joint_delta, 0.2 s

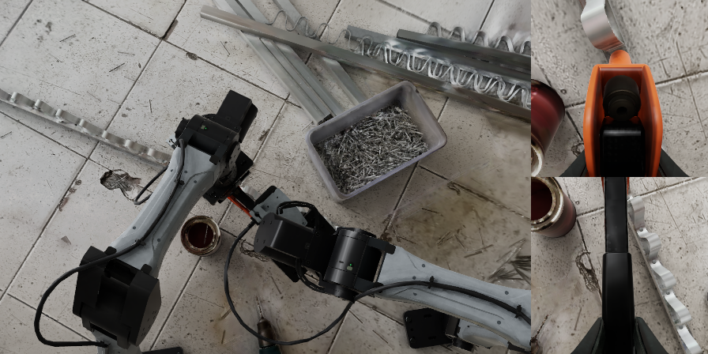R joints 61 90 77 -55 9 23, 197 -6 170, 32 25 -91, 60 -80 0, 19. L joints -34 118 99 -73 3 -72, 313 85 94, -6 -3 -100, 61 -79 -1, 30. Camera 109 42 1049, 21 -3 -98, -15 -99 0

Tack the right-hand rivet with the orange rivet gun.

R541396306714577503496 L498500501501500499470
